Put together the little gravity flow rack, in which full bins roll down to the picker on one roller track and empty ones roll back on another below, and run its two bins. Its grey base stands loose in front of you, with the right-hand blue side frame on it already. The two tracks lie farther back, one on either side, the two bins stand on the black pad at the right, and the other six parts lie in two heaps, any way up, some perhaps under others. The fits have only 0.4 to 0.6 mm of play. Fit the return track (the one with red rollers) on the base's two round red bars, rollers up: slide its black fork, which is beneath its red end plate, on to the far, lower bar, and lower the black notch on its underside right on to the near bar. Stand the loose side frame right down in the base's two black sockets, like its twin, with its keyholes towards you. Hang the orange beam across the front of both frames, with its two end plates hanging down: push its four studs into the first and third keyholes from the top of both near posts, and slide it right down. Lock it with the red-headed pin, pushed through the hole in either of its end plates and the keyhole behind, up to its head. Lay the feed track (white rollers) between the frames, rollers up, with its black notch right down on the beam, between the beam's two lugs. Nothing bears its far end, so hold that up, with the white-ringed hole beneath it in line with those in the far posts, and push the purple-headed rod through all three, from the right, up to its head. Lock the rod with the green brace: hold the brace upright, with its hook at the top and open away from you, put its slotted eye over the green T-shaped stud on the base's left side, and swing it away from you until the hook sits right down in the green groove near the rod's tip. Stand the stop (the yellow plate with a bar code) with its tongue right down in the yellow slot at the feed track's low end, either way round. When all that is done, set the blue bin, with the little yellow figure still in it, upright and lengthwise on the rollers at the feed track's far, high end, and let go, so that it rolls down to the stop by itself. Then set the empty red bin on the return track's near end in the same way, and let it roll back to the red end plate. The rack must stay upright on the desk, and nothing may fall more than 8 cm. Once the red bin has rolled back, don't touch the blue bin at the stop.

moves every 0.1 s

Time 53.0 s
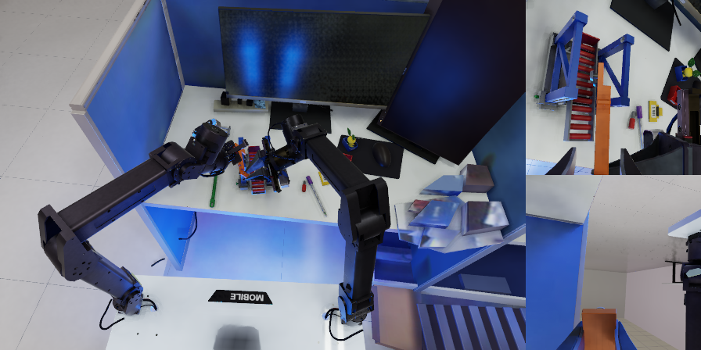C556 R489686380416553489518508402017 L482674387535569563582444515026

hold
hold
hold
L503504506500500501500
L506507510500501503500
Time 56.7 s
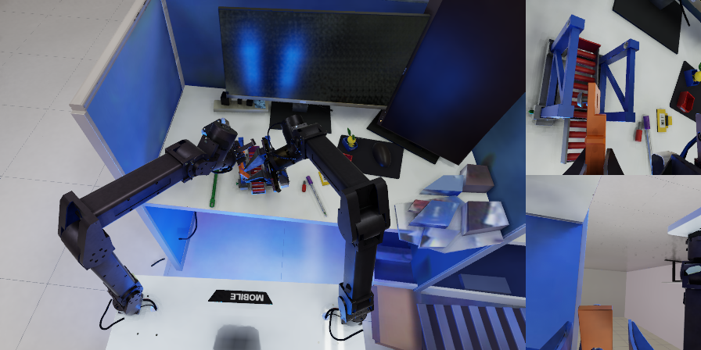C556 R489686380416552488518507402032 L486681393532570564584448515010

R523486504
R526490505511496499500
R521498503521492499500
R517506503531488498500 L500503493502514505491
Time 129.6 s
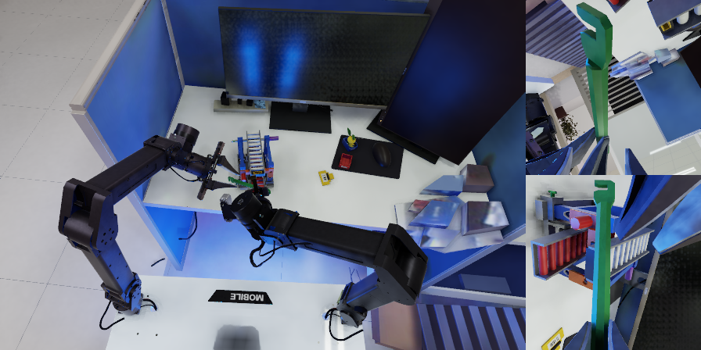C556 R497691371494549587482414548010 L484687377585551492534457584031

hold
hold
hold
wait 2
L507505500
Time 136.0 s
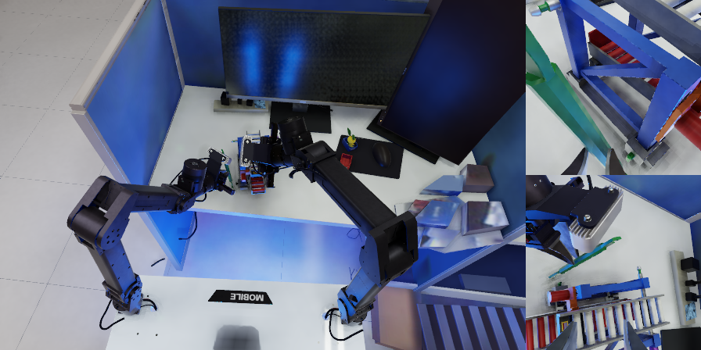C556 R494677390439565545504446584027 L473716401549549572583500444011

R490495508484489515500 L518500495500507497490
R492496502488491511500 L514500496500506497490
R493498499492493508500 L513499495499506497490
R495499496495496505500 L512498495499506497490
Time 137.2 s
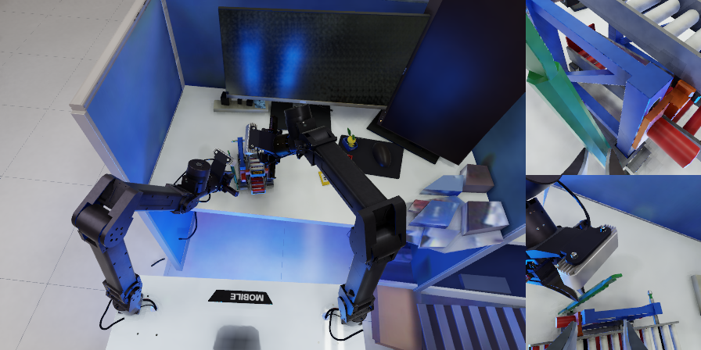C556 R492676394425560528502460592027 L477716400554548569580499439011

hold
hold
hold
R496503499494497502500 L495498497
R492507498488494504500 L491495495
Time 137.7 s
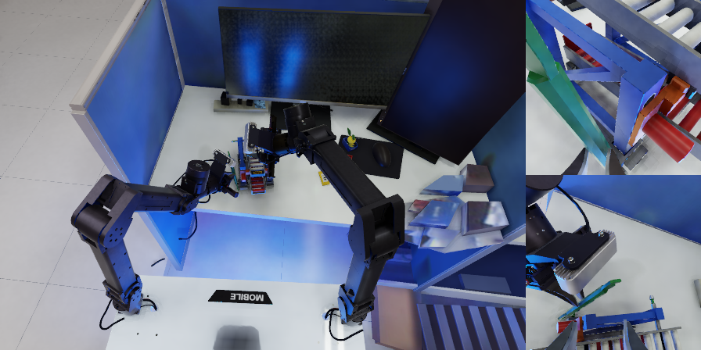C556 R490676394423559524501464593027 L477716399554548569579498439011

R491511496483492505500 L491489491
R491511495482491505500 L491486488
R490509494483491505500 L494485483
R490509493483491505500 L496483480
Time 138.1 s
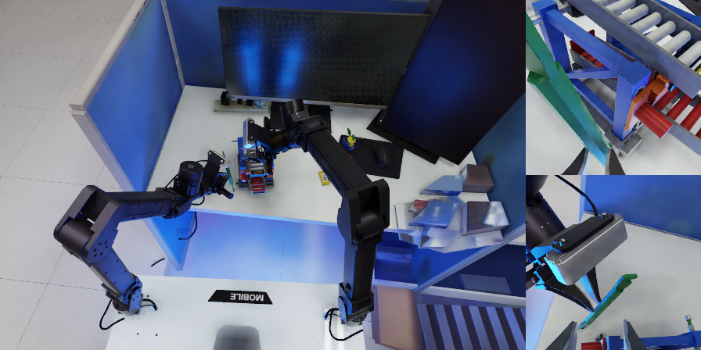C556 R486679393417556503493484599027 L474710394555547569579498439011

R491509493483491505500 L496483479
R491509493483491505500 L496484480
R495506494489494503500 L496492488
R496505494490494502500 L496493490
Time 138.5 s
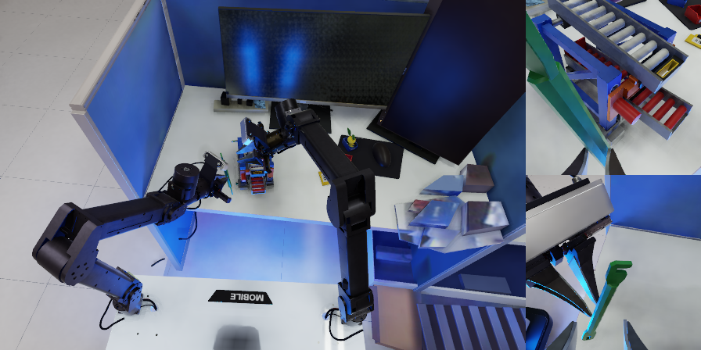C556 R483682392414550486485501599027 L473704388556547569578498438011

R495503496490494503500 L496492488
R495506495489494503500 L497489488
R497504495493496502500 L497495493
R496503495492495503500 L497500497
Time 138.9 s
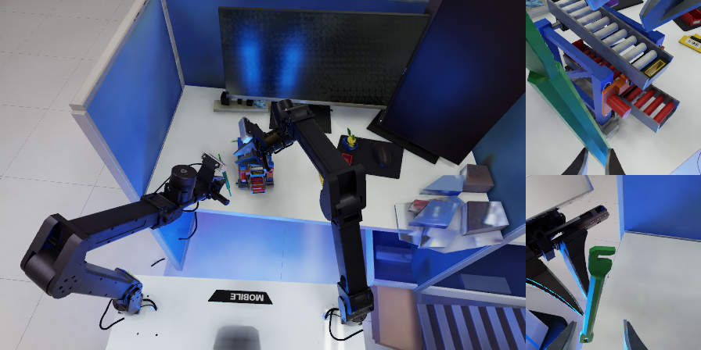C556 R481684392414545477479510597027 L473700384555547569579498438011

R494503495490494504500 L497502499
R495506494488494503500 L498501499
R496505494488495503500
R495503493489495503500
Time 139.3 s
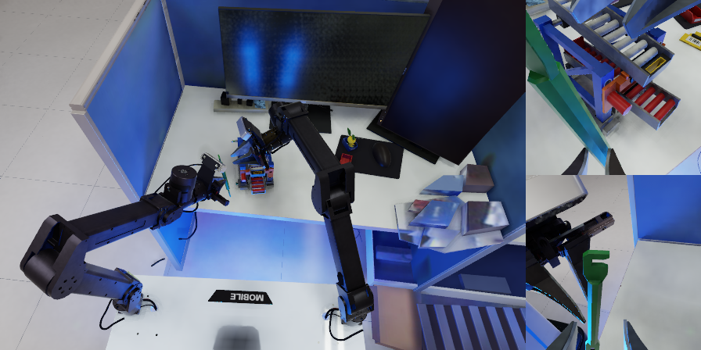C556 R479686393414538467472520594027 L472701384555547569579498438011

R495503493489495503500
R495502493490495503500
R498501493493497502500
R500499495496498501500
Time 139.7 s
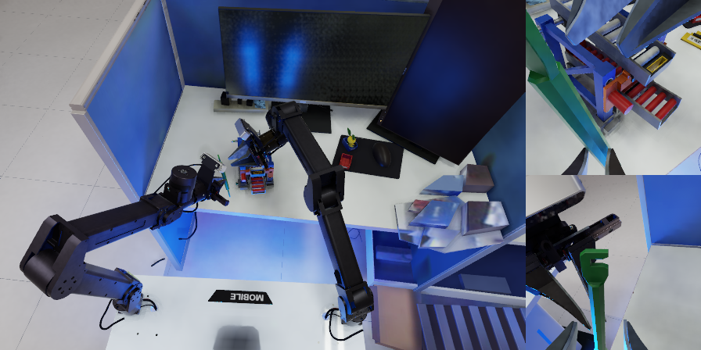C556 R478687392414532460468527591027 L472701384555548569579498439011

R500497497
R500498497
R500499497
R500499498
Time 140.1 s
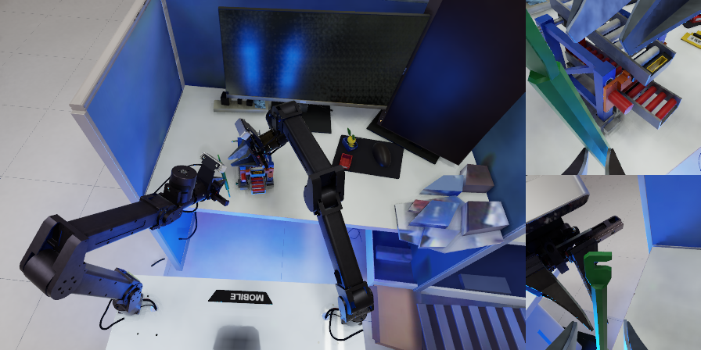C556 R478687391414532460468527591027 L472701384555548569579498439011

hold
hold
hold
hold
R493503496
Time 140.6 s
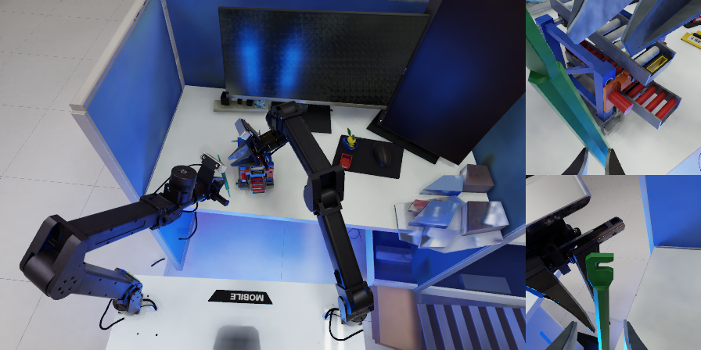C556 R478686391414531460467528590027 L472701384555548569579498439011

R488505494
R486503493501500501500
R492497497
R493496500503501501500
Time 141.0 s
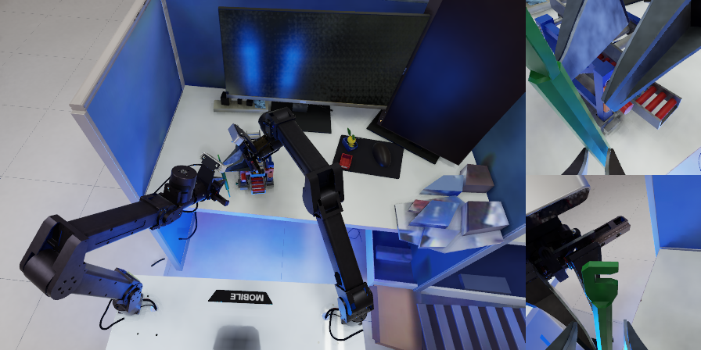C556 R473689388414530458466528590027 L472701384555548569579498439011

R494498499
R493499498
R493498498
R494499499
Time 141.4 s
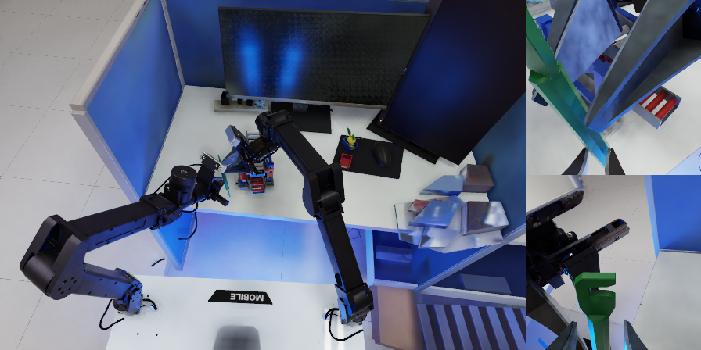C556 R471690387414530459467528590027 L472701384555548569579498439011

R494499498
R496498499
R497497500
R500498501501501500473
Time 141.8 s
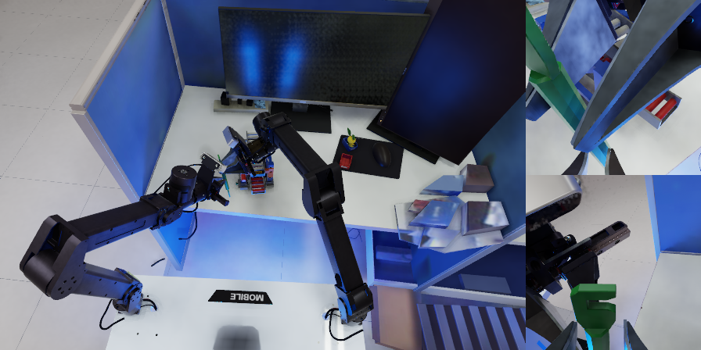C556 R469690387414530459467529590020 L472701384555548569579498439011

R500498501501501500473
R500497501502500500487
R500496501502500500491
R500497501501500500491
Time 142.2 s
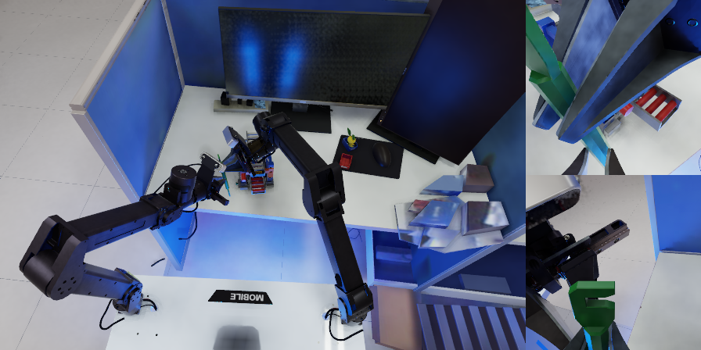C556 R469690387414531459467528590010 L472700384555547569579498439011

R500499501500500500491
hold
L500503500
L500503499
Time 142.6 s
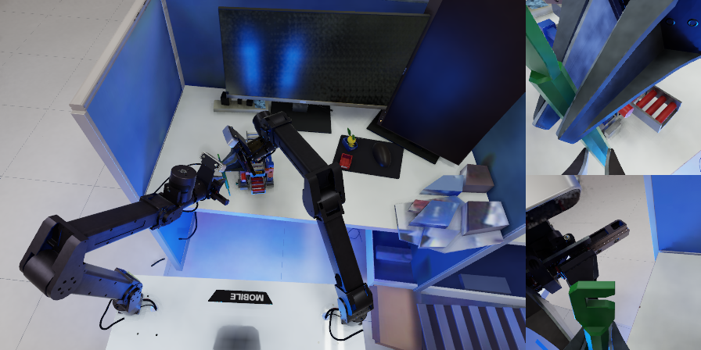C556 R469690387414531459467527590010 L472700384555546570579498439011

L499503499
L499503499
L500503499
L500502499
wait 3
L500501500499500500517
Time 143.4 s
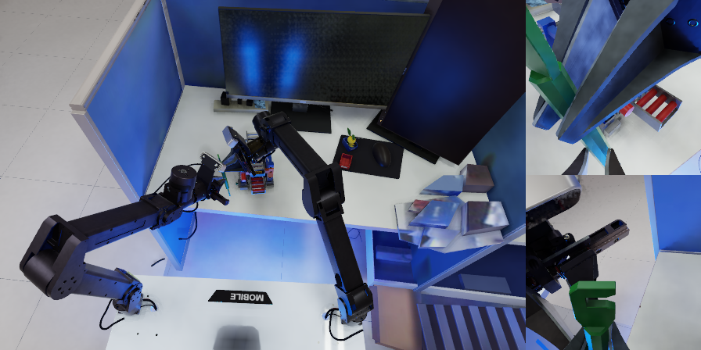C556 R469690387414531459467528590010 L472700384554547570579498439011

L500501500499500500517
L500499500500500500513
R501503500 L501492503503500498500
R501503500 L501492503503500498500
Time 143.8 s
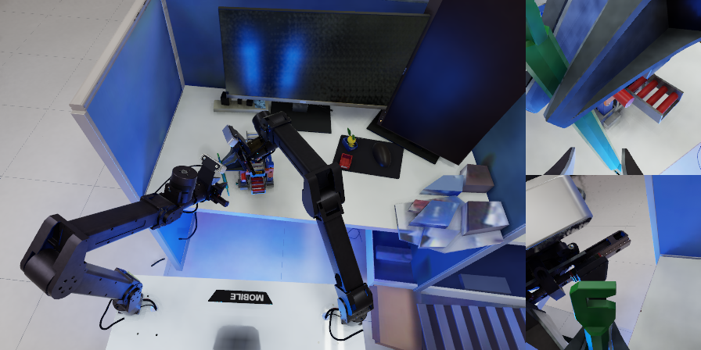C556 R469689387414529459466528590010 L472702384554549568579498439027

R501503500 L501494503
R501502500 L502496501
L501498501
hold
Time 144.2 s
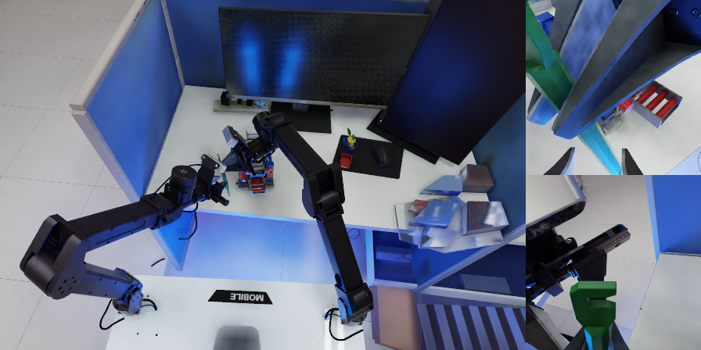C556 R469690387414530459467528590010 L472701384554548569579498439027

hold
hold
hold
L497497496500499499500
L495495492
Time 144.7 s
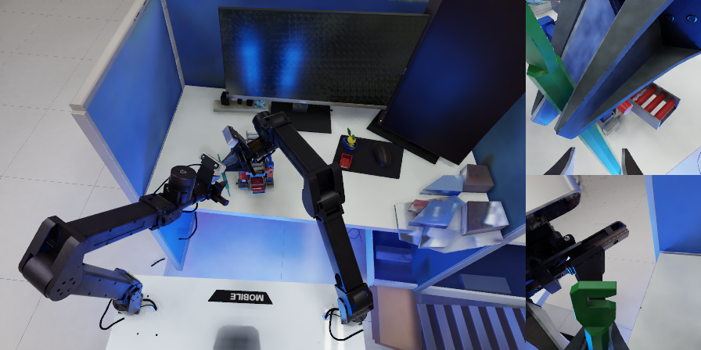C556 R469690387414531459467528590010 L472699383555547569579498439027

L495498493
L497505495498494495500
L499509495498490491500
L500507497499488488500
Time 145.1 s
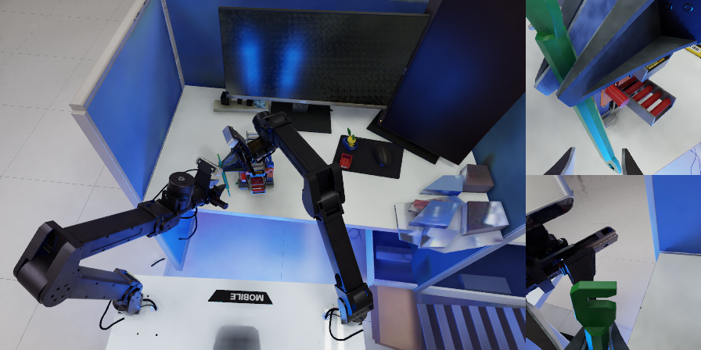C556 R469690387414531459467528590010 L471701381553544572583491444027

L500504499499487487500
L499503500499490491500
L498504500499490491500
L499506499499489490500
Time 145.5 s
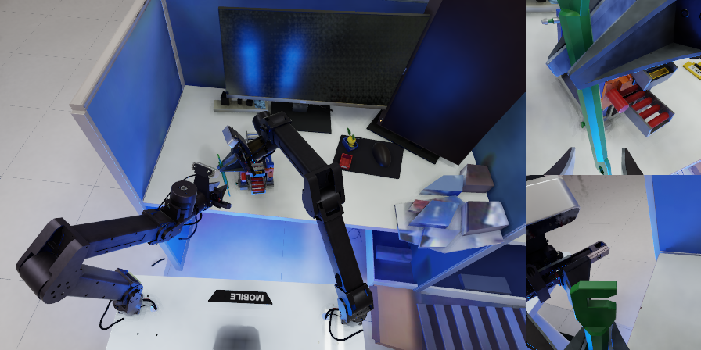C556 R469690387414531459467528590010 L472702380550539577586481453027

L499506499499491492500
L498502501500494495500
L498500501500497498500
L498501500
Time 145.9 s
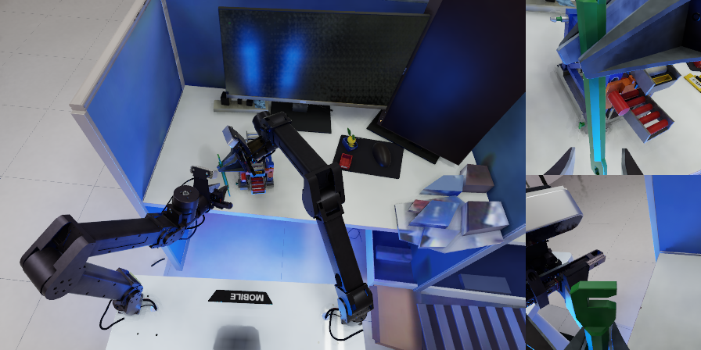C556 R469690387414531459467528590010 L472703380548536580588475459027

L498502500
L498502500
L498502500
hold
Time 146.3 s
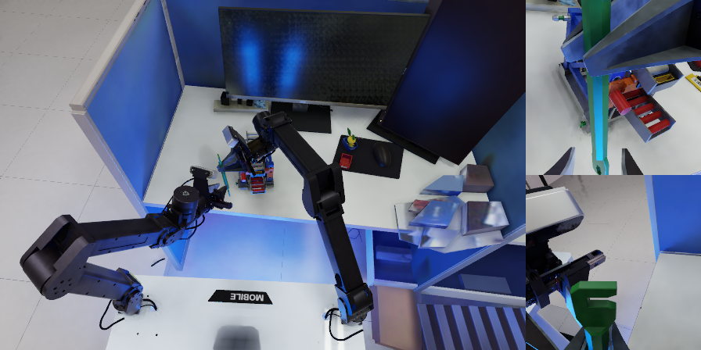C556 R469690387414531459467528590010 L472703380547536581588475460027

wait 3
L500499500
L501498500499501501500
L503500503
L505501506
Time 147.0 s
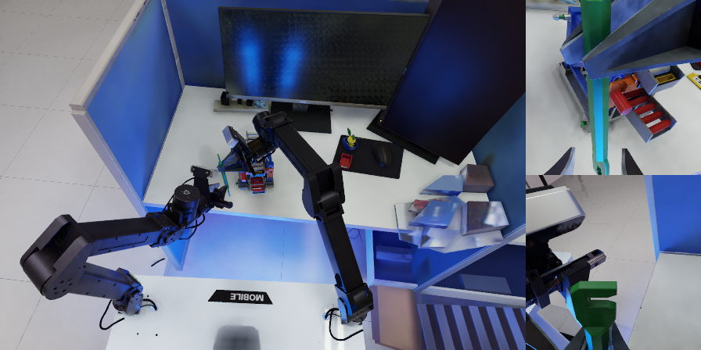C556 R469690387414531459467528590010 L472703380547537580588475460027

L505502506
L505500507
L505499507
L505500507
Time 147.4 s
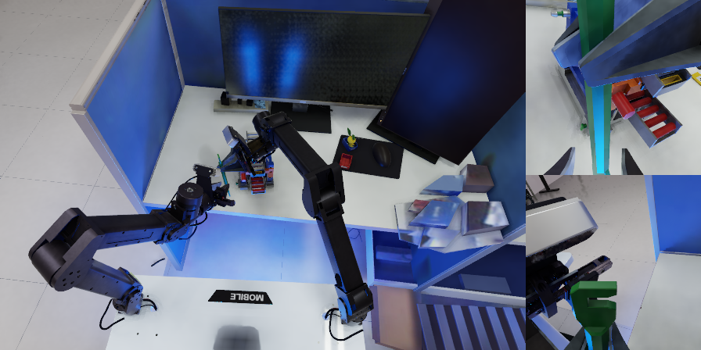C556 R469690387414531459467528590010 L474705383546538580589475461027

L504499505
L503498503
L503498502501501499473
L502498501500501499473
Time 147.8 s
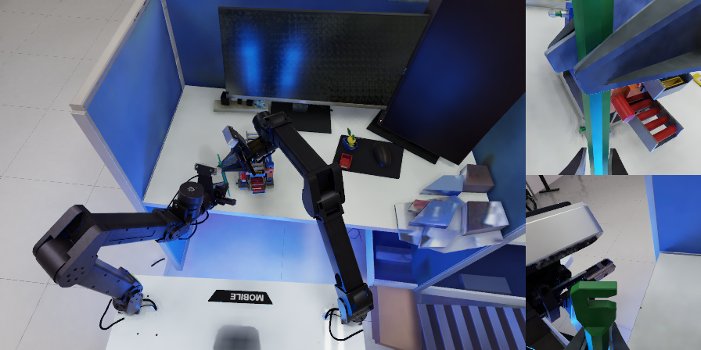C556 R469690387414531459467528590010 L474705384547538580588475461012

L502497501500501499487
L501498501500500500491
L501498501501500500491
L500498501501500500491
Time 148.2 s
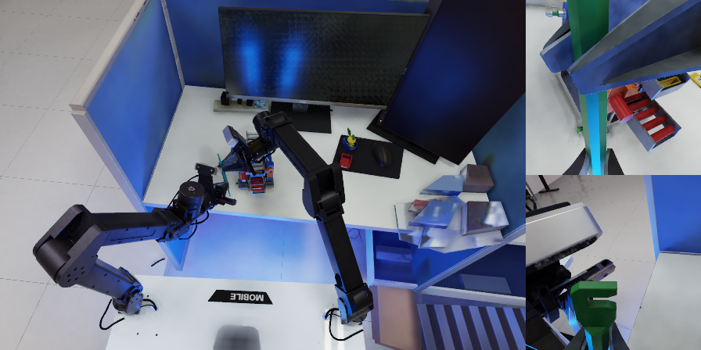C556 R469690387414531459467528590010 L475705384547538580588475460010

L500498501
L500498501
L501498501
hold
L500498501
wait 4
R499500500500500500517
R499500500500500500517
R500500500500500500513
R500500500 L499505498
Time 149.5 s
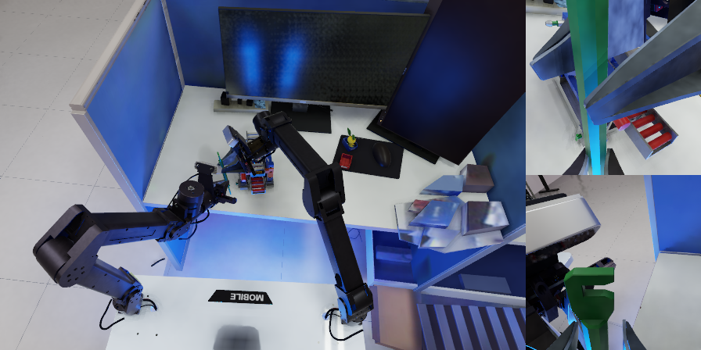C556 R469690387414531459467528590026 L475703384547536581588474460010

R500500500 L499505498
L499505498
L500504498
L500503499
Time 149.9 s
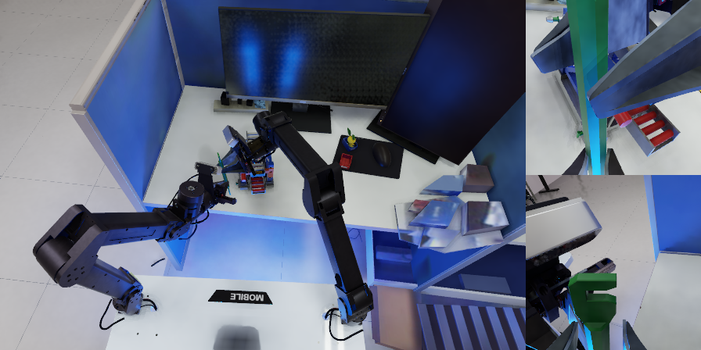C556 R469690387414531459467528590026 L475704384547537580588474460011

hold
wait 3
R512496506
R524492512
R530493520503506494500
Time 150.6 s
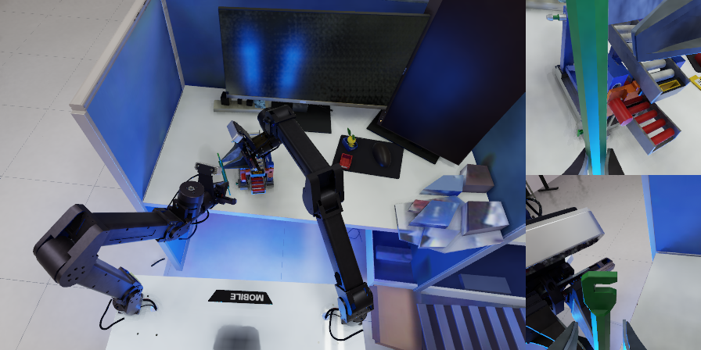C556 R475687390414532460468527591026 L475705384547537580588475460011

R529495523506510489500
R523492528513513485500
R521490530515516482500
R521493532514517481500 L499516517508507505491
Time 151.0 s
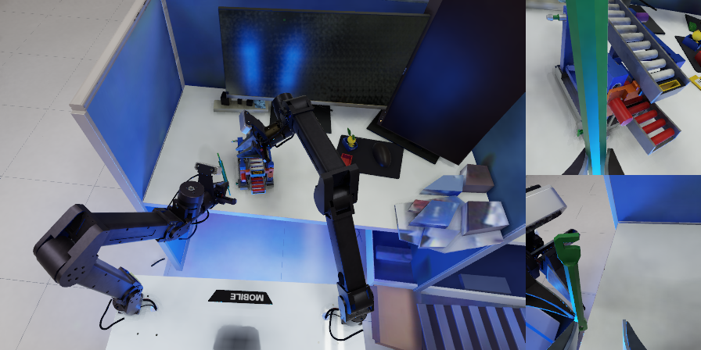C556 R484683399417553480488518598026 L474706385547537580588476459011

R521494533513517481500 L498532534516514509491
R519496528511515484500 L500532539520516510491
R516496523510513487500 L505519538522517508491
R511496517507509491500 L510505524516511504491
